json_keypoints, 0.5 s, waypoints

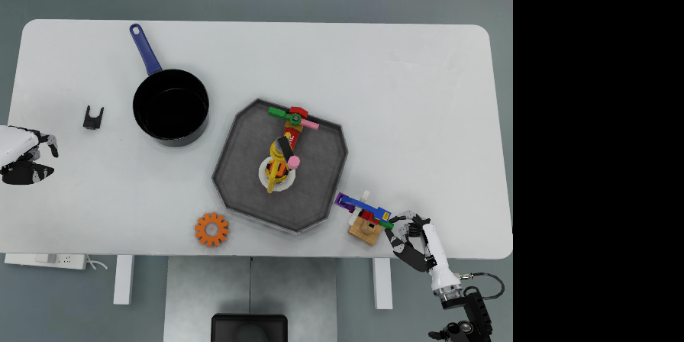R 304 -277 56, 44 88 15, 90 -44 -4, 14, tips -54 120 196, -56 172 188, -64 128 153, -84 130 144, -104 131 134. L 401 388 148, -11 -64 -76, 98 -17 0, 21, tips 38 129 191, 45 180 195, 56 131 159, 76 135 150, 96 137 141. Camera 181 -6 993, 24 0 -97, 2 -100 0
{"right": {"points": [251.3, -383.3, 37.8, 289.3, -269.9, 57.0, 319.6, -284.8, 55.5], "thumb": [-53.9, 119.7, 195.7], "index": [-55.9, 172.0, 187.7], "middle": [-63.6, 128.3, 152.7], "ring": [-84.0, 130.5, 144.2], "little": [-103.6, 130.9, 133.8]}, "left": {"points": [414.5, 464.5, 239.9, 421.5, 384.5, 148.4, 381.1, 391.7, 148.3], "thumb": [38.2, 128.8, 191.0], "index": [44.5, 179.7, 195.3], "middle": [55.7, 130.6, 159.1], "ring": [75.7, 134.5, 150.2], "little": [95.6, 137.5, 140.9]}}

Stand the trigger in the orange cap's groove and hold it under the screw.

{"right": {"points": [324.9, -315.8, 92.5, 355.6, -200.0, 104.0, 374.4, -206.6, 103.0], "thumb": [-53.9, 119.6, 195.7]}, "left": {"points": [414.9, 464.4, 240.2, 424.2, 383.9, 148.7, 378.7, 392.0, 148.5], "thumb": [38.2, 129.3, 190.9], "index": [44.6, 179.2, 195.3]}}
